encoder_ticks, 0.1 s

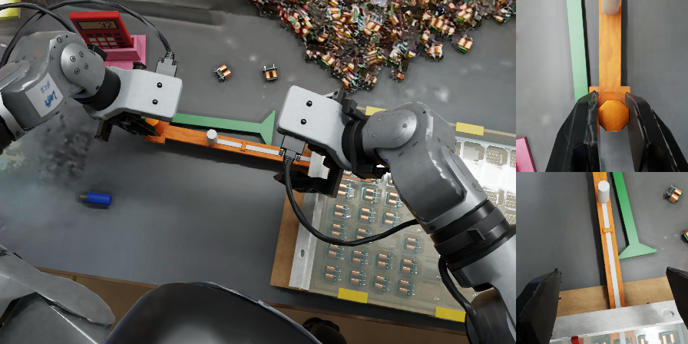R joints -77 -28 61 11 33 37 53, 277 66 103, -12 63 -77, 98 18 -1, 78. L joints -17 87 -23 -5 -25 18 -59, 233 237 58, 12 -41 -90, -96 -29 0, 18. Camera 100 17 724, 20 11 -97, 47 -88 0
1169,1730,2740,2171,2424,2474,2646,78,1854,3036,1787,1987,1758,2251,1376,18

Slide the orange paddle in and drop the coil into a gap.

1161,1693,2733,2145,2435,2495,2656,79,1885,3052,1800,2016,1746,2208,1372,0
